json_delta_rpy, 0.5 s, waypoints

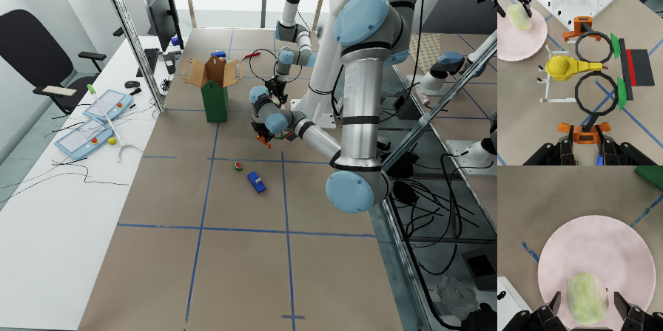R 243 -21 55, 12 12 -99, 70 -71 0, 88. L 322 371 161, -14 -15 -98, -70 71 -1, 39. Camera 388 1115 996, 1 -56 -83, -100 -3 1

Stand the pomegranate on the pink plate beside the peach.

{"right": {"position": {"x": 21.1, "y": -39.4, "z": 100.0}, "rotation": {"roll": 0.2, "pitch": -0.1, "yaw": -0.1}}, "left": {"position": {"x": -0.1, "y": 0.0, "z": 1.0}, "grip": 0.00}}
